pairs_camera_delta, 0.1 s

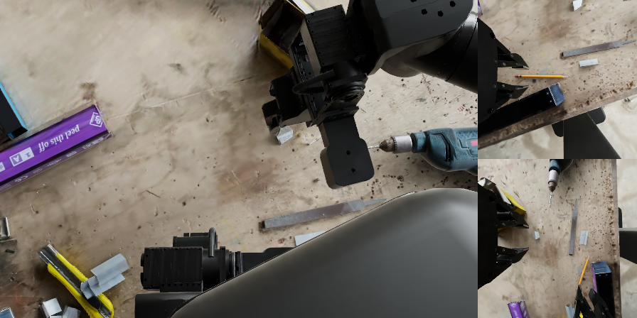R 73 -54 826, -12 25 96, -96 23 -18, 43. L -52 157 833, 0 19 98, 1 98 -19, 34. Camera 898, 0 -19 -98

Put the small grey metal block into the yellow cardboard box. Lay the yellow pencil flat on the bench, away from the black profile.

R: position x=-3 y=+7 z=+36 rotation rx=+3.4 ry=+2.7 rz=-13.0 grip=-1 | L: grip=+1
